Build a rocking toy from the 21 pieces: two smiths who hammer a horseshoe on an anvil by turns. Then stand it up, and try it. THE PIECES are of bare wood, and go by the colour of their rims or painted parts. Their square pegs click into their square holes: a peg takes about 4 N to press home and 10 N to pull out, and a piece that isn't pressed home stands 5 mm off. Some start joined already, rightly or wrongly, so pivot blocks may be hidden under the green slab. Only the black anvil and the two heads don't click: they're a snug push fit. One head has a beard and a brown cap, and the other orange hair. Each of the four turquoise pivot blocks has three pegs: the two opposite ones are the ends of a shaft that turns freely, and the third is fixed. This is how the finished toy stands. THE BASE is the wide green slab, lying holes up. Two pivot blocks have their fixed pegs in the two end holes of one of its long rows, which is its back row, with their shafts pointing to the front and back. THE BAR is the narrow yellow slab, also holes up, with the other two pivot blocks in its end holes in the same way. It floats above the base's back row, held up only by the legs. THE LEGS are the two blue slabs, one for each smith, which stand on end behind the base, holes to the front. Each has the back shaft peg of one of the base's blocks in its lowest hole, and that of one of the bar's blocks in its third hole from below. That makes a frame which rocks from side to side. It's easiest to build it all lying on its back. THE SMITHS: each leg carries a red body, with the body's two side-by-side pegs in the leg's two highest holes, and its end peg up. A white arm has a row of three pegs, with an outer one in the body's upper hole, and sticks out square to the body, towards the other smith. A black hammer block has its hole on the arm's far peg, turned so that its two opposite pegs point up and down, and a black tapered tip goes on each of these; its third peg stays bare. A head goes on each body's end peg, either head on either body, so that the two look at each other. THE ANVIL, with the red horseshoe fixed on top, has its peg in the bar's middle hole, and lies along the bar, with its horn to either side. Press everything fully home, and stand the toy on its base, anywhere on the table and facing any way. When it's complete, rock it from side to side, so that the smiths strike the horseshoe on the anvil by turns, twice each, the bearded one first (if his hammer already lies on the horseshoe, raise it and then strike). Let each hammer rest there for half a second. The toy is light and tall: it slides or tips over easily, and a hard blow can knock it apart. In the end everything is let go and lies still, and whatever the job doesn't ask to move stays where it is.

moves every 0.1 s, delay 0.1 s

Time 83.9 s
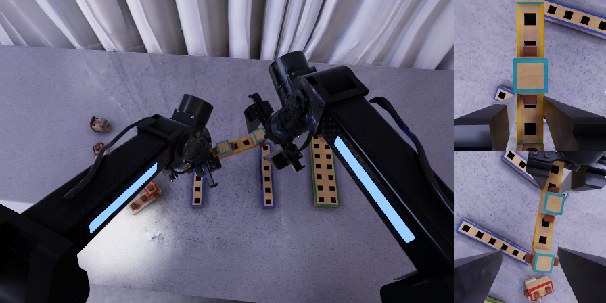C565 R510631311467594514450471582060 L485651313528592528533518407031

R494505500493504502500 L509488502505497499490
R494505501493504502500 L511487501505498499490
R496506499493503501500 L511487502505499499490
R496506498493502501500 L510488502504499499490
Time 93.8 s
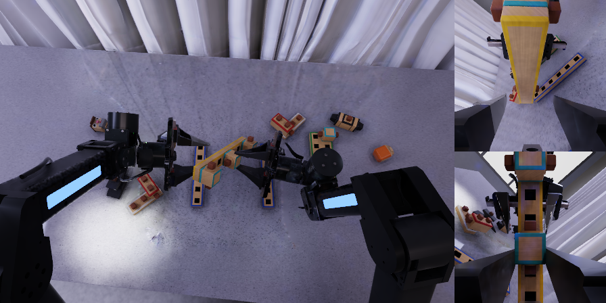C565 R496639306402497520515422561031 L482639309596526505484575436059

L502497499502501498500
L501497499
L501497500
L500498500
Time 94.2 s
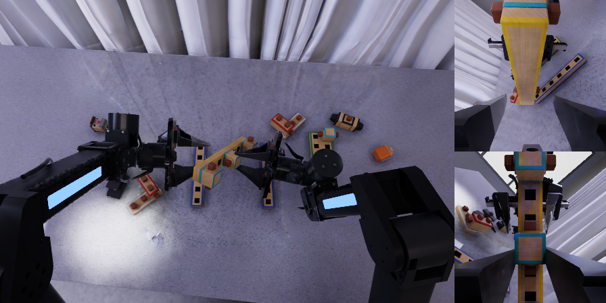C565 R496639306402496520515422561031 L482639309597524505484576437059

hold
hold
L506499502
L512500504500501501500
L515503504
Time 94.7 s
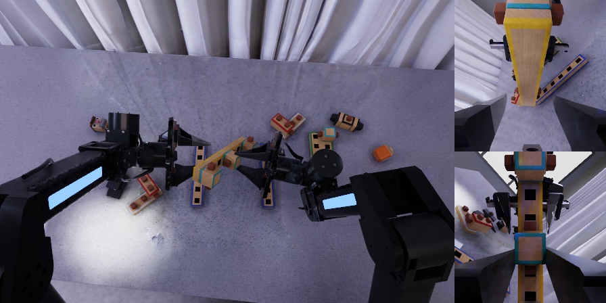C565 R496639306402496520515422561031 L484638309597524504484576438060

L514506503
L511507503
L507506504
L506506503
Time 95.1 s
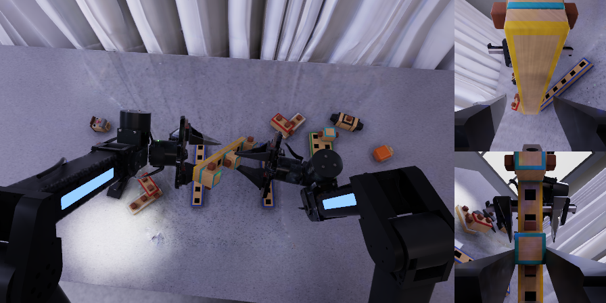C565 R496639306402496520515422561031 L489639310597524503483577438060

L506507502
L507506502
L504505502
L502505502
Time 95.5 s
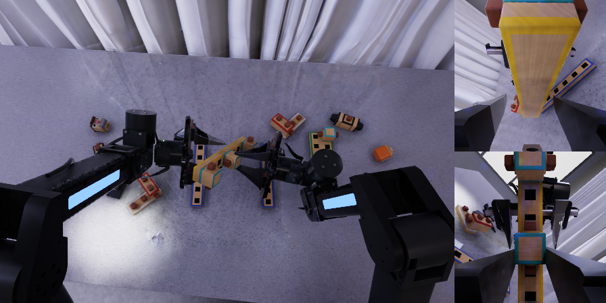C565 R496639306402496520515422561031 L491639310597524503483577438060

L501505501
L501505501499499501460
L501505501499499501460
L501504501500499501472
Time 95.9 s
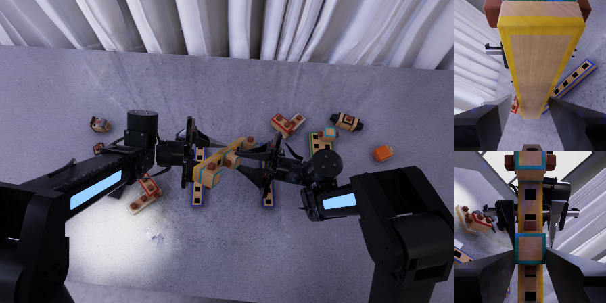C565 R496639306402496521516422561031 L492640310597524503483576437031

L501503501500499500487
L500503501500499500487
L500503501500499501487
L500503501
